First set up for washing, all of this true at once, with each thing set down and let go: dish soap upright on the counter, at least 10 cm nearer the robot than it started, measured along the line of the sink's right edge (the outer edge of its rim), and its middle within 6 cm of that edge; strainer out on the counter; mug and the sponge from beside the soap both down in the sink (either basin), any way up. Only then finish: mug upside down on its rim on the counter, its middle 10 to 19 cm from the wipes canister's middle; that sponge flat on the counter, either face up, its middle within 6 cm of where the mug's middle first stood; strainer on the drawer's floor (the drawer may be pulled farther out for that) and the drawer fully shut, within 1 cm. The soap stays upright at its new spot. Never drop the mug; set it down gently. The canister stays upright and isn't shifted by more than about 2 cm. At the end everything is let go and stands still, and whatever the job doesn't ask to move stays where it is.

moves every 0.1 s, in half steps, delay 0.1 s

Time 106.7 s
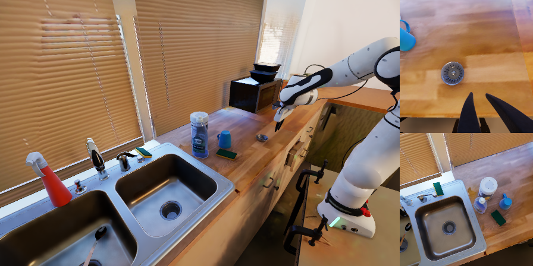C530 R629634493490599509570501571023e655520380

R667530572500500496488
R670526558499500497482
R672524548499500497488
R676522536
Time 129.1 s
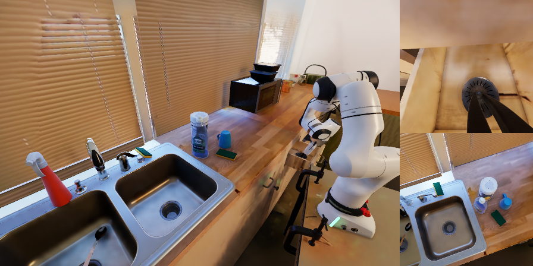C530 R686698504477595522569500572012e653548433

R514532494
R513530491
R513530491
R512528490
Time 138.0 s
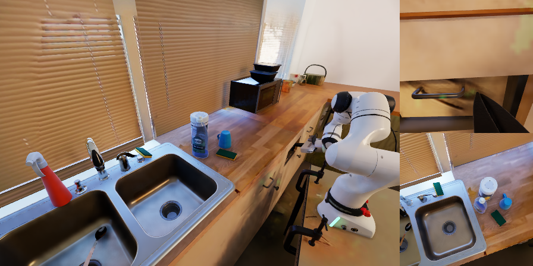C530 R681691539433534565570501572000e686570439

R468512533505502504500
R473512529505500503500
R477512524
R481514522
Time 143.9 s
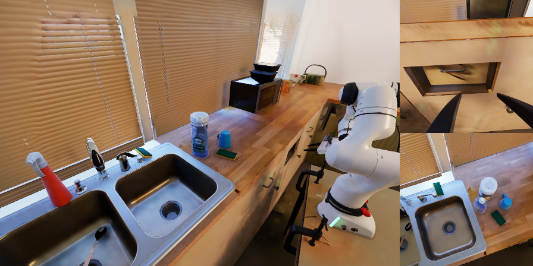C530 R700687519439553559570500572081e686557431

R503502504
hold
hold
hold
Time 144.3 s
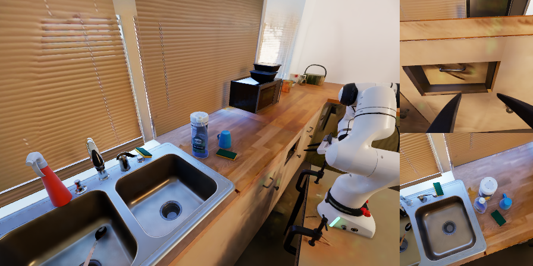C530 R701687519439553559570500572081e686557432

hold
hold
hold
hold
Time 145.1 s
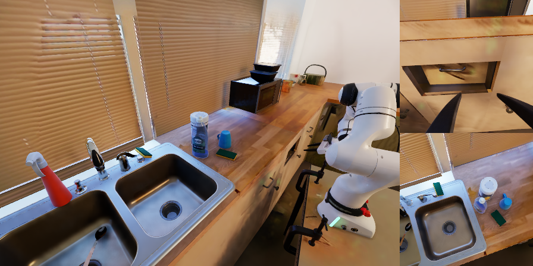C530 R701687519439553559570500572081e686557432

hold
hold
hold
hold
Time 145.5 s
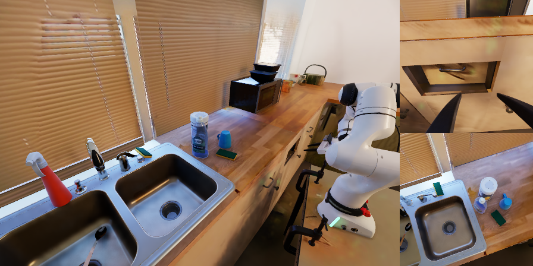C530 R701687519439553559570500572081e686557432

done
